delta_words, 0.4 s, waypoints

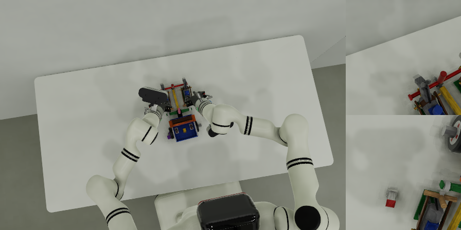R 66 1259 284, -24 86 44, -88 0 -48, 25. L -52 1259 258, 13 87 48, 96 0 -26, 25. Camera 1385, -1 99 16, 100 1 0

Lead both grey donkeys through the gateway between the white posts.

done
